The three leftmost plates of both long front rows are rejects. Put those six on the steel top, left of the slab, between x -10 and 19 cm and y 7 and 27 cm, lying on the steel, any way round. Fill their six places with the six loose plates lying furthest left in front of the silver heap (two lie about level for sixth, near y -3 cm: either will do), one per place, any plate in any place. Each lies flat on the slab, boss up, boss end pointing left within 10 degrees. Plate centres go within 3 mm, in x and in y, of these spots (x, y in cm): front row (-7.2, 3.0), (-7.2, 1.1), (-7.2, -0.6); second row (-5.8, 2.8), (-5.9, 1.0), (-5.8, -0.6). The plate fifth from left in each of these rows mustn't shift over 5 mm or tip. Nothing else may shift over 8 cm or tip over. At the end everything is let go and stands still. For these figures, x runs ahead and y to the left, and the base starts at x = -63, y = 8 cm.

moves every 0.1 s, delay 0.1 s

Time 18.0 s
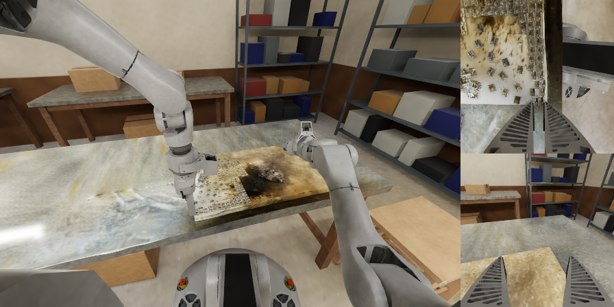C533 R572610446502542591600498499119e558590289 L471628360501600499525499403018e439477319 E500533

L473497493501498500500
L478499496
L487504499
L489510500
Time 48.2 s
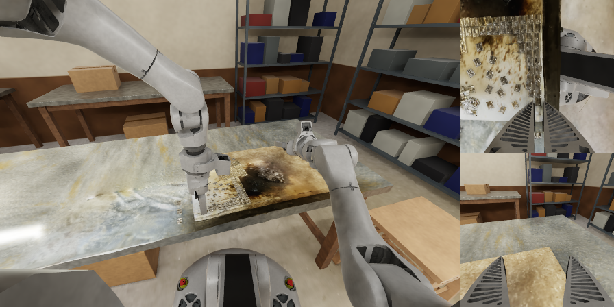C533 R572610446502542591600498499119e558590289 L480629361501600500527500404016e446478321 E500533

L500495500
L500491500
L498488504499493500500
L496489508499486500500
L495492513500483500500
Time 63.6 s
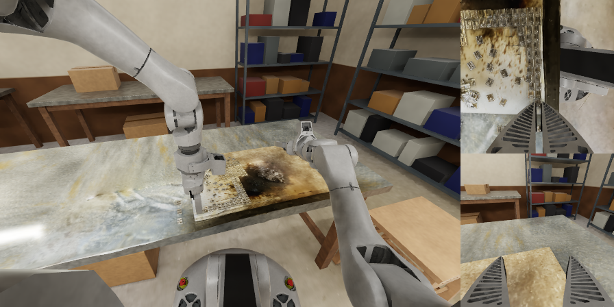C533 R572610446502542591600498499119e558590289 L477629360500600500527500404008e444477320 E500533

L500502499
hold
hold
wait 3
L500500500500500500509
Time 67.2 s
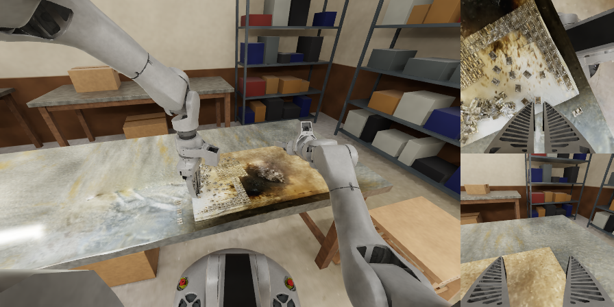C533 R572610446502542591600498499119e558590289 L472628378500600500481500402016e447481323 E500533

L500505501
L500504501
L500504501
L500503501
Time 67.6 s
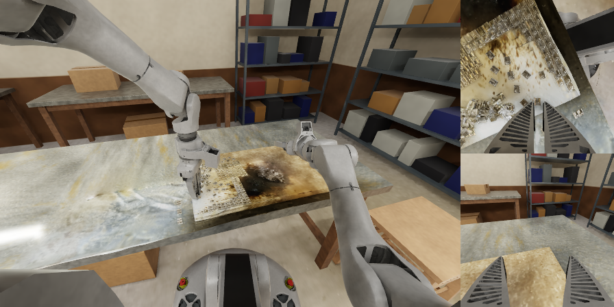C533 R572610446502542591600498499119e558590289 L472630378500600499481499402016e447482323 E500533

hold
hold
hold
L500500501500500500492
L500500500500500500492
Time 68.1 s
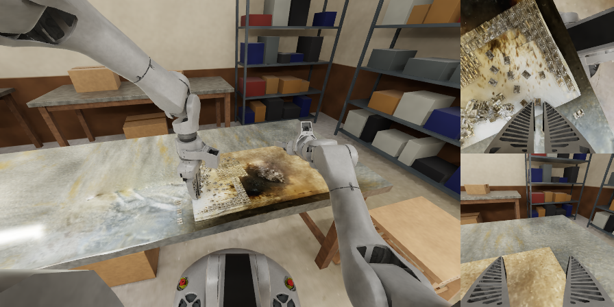C533 R572610446502542591600498499119e558590289 L472630378500600499481499402012e447483323 E500533

hold
hold
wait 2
L500494500
L500489500
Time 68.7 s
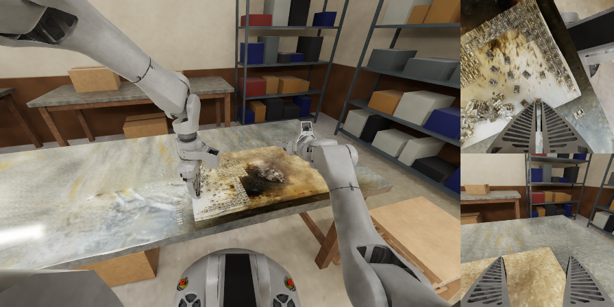C533 R572610446502542591600498499119e558590289 L472629378500600499481499402008e447482323 E500533

L502487493500493500500
L504488485500487500500
L505492483501484500500
L504495483501484500500
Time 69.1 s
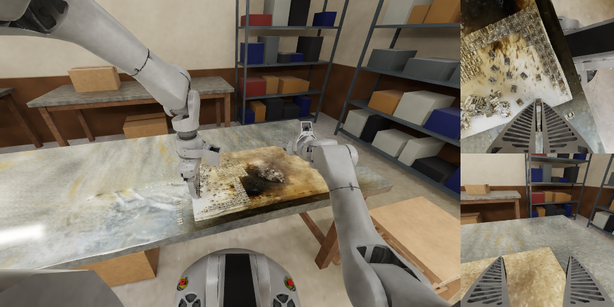C533 R572610446502542591600498499119e558590289 L473626373501600500496500400008e446479321 E500533

L502498484500485500500
L502499486500487500500
L502500489500490501500
L502501491500492501500
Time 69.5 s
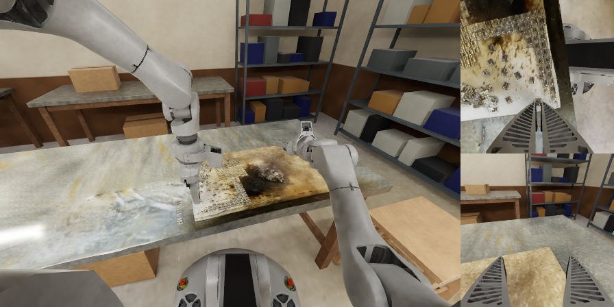C533 R572610446502542591600498499119e558590289 L475626367501600500514500401008e445477320 E500533

L502502493500494500500
L502504492499495500500
L502503492499495500500
L502503493500495500500
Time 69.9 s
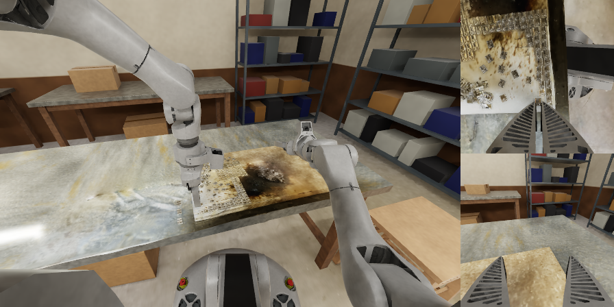C533 R572610446502542591600498499119e558590289 L475627365500600500522500402008e445477320 E500533

L502503493500495500500
L501503494499496500500
L500501496
hold
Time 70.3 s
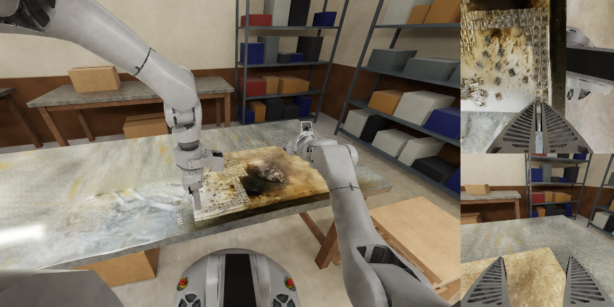C533 R572610446502542591600498499119e558590289 L476628363500600500526500403008e444478320 E500533

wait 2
L501501500
L501502500
L500502500
hold
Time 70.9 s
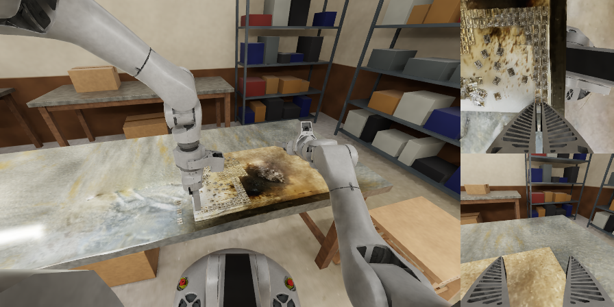C533 R572610446502542591600498499119e558590289 L476628363500600500526500404008e444478321 E500533

L500501500
L500502500
hold
hold
hold
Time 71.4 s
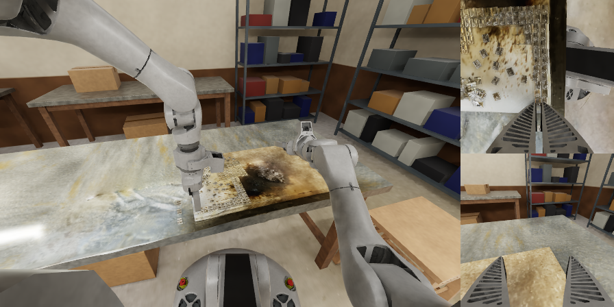C533 R572610446502542591600498499119e558590289 L476629363500600500527500404008e444478321 E500533

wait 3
L500500500500500500511
L500500500500500500511
L500500500500500500507
hold
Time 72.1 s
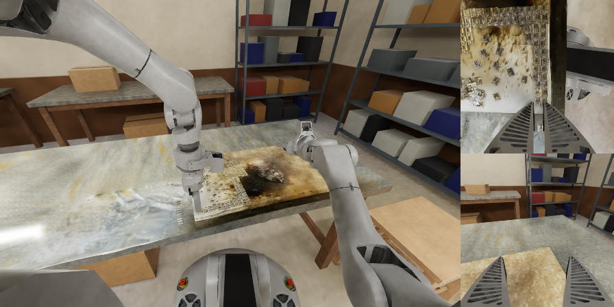C533 R572610446502542591600498499119e558590289 L476629363500600500527500404017e444478321 E500533

L500496500
L500493500
L498490513500494500500
L496490525500488500500
L497494520500492500500
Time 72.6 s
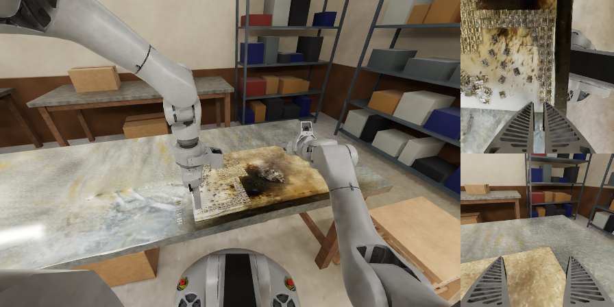C533 R572610446502542591600498499119e558590289 L475626368501600500535500406017e445478321 E500533

L498499516500493500500
L497500518500491500500
L497501519500492500500
L499501509499496501500
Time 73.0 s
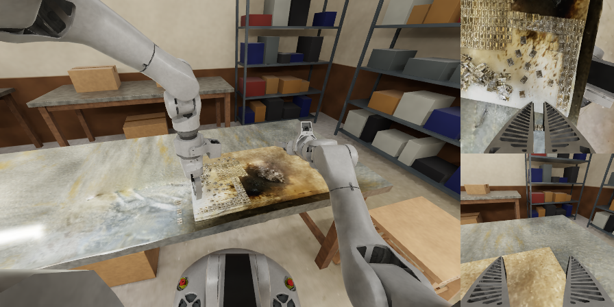C533 R572610446502542591600498499119e558590289 L474625376501600501545500411017e447481323 E500533

L500502506499496501500
L500503507499496500500
L499503508500496500500
L499503506500496500500
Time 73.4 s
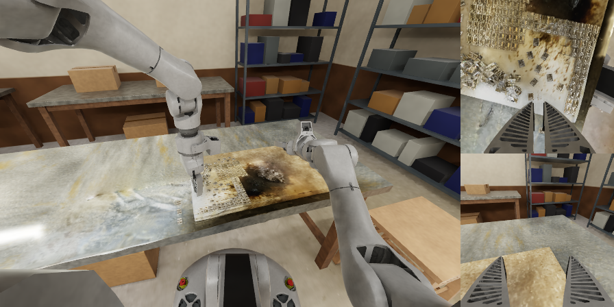C533 R572610446502542591600498499119e558590289 L473626380501600500550500413017e450484324 E500533

L499502505500497500500
L499502505499498500500
L500502505499497500500
L499502505
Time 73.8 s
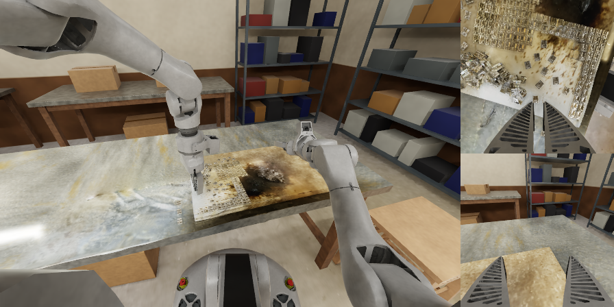C533 R572610446502542591600498499119e558590289 L473627382501600500553500416017e451486325 E500533

L499502503500498501500
hold
hold
hold
